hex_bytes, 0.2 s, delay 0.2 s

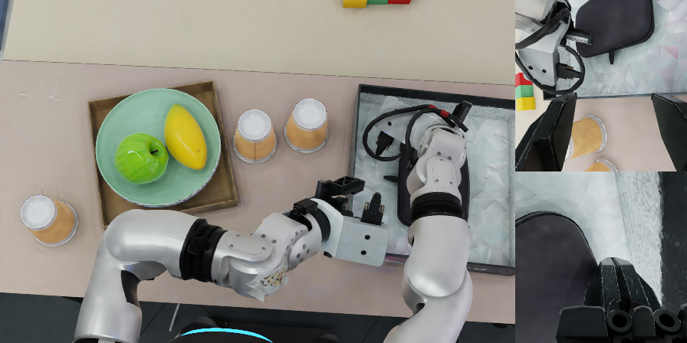R 277 873 344, 25 82 51, 38 -57 73, 0. L 128 778 199, 60 67 43, -15 62 -77, 56. Camera 911, 0 95 30, 100 0 0

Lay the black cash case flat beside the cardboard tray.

7E07977AE800800800FFF8008008008008008004AE
